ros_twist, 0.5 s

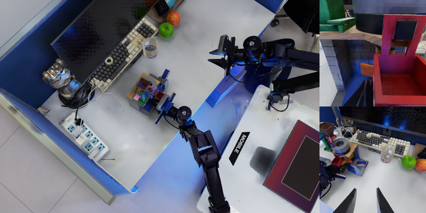R 340 -204 285, 85 26 -46, 29 -96 -1, 28. L 496 25 69, 100 -3 -7, -3 -100 1, 0. Camera 269 337 1332, 14 -23 -96, -86 -50 0

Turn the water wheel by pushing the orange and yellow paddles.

right_twist: {linear: {x: 0.000, y: 0.000, z: 0.000}, angular: {x: 0.00, y: 0.00, z: 0.00}}
right_gripper: {position: 0.027}
left_twist: {linear: {x: 0.001, y: -0.063, z: 0.000}, angular: {x: 0.00, y: 0.00, z: 0.01}}
left_gripper: {position: 0.000}
